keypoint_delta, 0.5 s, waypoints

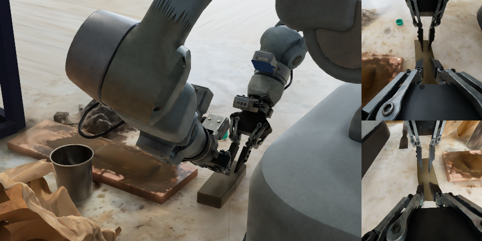R 109 662 1078, -40 68 -62, -85 -2 52, 17. L 88 649 1042, 38 71 60, 85 -1 -53, 18. Camera 697, 0 46 89, 100 0 0

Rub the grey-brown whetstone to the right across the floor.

R519508526509506503501508508 L511496519497500503504500498
